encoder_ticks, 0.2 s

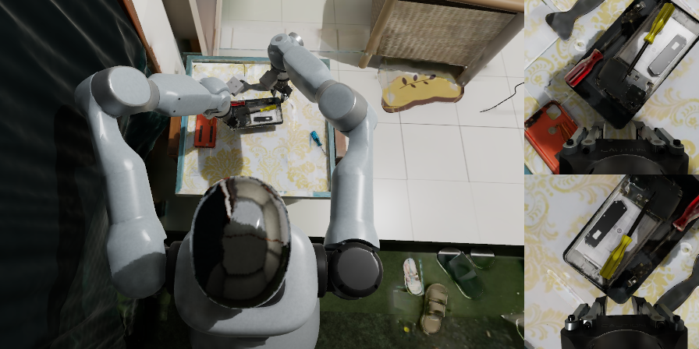R joints -151 -86 79 39 22 19 -60, 641 -78 52, 4 2 -100, 66 75 4, 36. L joints -48 -77 119 -84 -129 31 -6, 526 90 55, 13 -10 -99, -66 -75 -1, 36. Camera -40 -26 1278, 30 0 -95, 2 -100 1
334,1073,2946,2487,2303,2260,1370,36,1500,1176,3400,1092,582,2403,1983,36

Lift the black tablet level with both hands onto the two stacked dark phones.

318,1048,2957,2449,2309,2293,1369,21,1501,1165,3394,1111,573,2391,1990,21
